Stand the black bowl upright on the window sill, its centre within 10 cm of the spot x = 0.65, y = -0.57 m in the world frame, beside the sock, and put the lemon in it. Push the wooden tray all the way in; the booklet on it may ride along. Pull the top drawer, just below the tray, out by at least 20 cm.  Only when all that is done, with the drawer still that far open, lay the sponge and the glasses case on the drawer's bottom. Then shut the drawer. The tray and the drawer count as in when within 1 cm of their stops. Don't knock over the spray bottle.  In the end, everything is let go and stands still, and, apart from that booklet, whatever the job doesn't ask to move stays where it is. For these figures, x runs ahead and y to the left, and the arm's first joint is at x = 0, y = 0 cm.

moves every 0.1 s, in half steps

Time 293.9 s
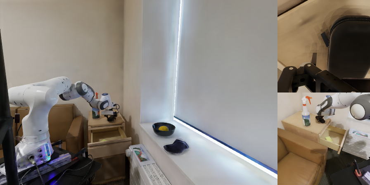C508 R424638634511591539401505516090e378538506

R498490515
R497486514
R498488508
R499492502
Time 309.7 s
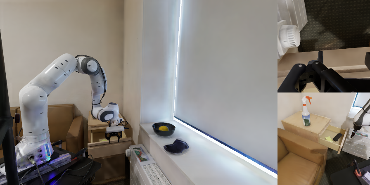C508 R450651525500600509402501479073e414491474

R505506503
hold
hold
hold
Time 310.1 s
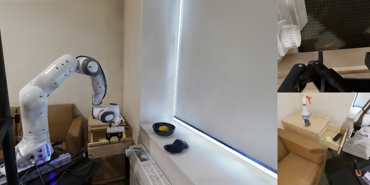C508 R450652526499600509402501479073e415492474

hold
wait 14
R496528503502490501500
R496558507501480503500
R498560508501480503500
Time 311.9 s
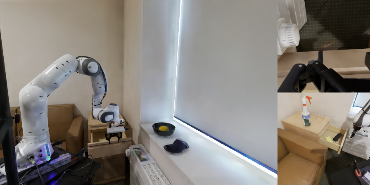C508 R449654525498600509403501474073e415493474

R495558534503484504500
R494548556503488502500
R488534578504492500500
R485526585503494502500
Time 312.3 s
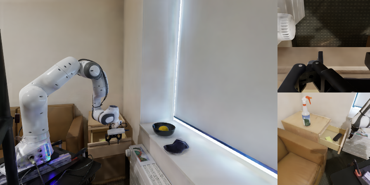C508 R448657530497599510405500469073e417497476

R479522591503496502500
R477520595505500503500
R475522598507502504500
R472524604509502505500
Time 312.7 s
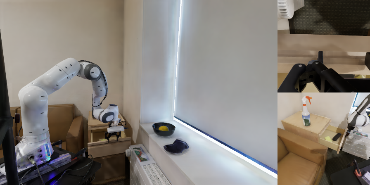C508 R444657542496599512406500467073e414500480

R469524618511502504500
R476524597510504503500
R474522600511504504500
R474522604511504504500
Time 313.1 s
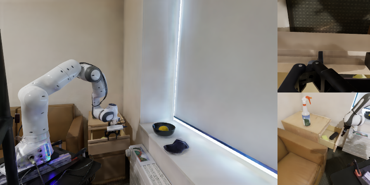C508 R440657553495599516406500466073e413503482

R471522614513504505500
R476522597511504504500
R475522603513504505500
R473520606513504505500
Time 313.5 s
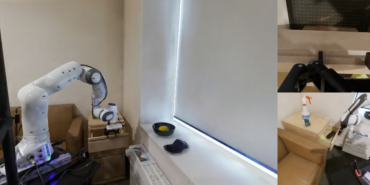C508 R436657564493598520406500466073e413506485

R470520616513504505500
R478520597511504504500
R475520603511504504500
R474520609513504505500
